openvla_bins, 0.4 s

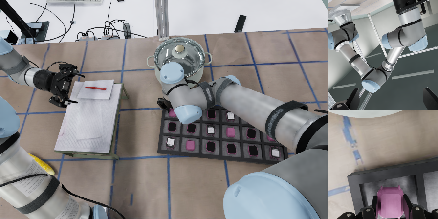R 42 8 852, 6 40 91, 97 21 -15, 38. L -286 -68 609, 92 24 -31, 25 -97 2, 88. Camera 813, -5 -41 -91

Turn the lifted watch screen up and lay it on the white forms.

127 123 117 128 128 128 54 128 128 128 128 128 128 255
